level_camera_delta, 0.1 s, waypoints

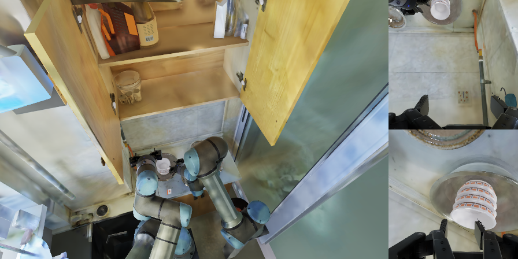R -156 1292 753, -46 66 59, -62 24 -75, 42. L -241 831 555, -25 54 80, -95 0 -30, 88. Camera 1470, 0 76 65, 100 0 0

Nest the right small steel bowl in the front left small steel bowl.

R516508503493513507500 L500500500
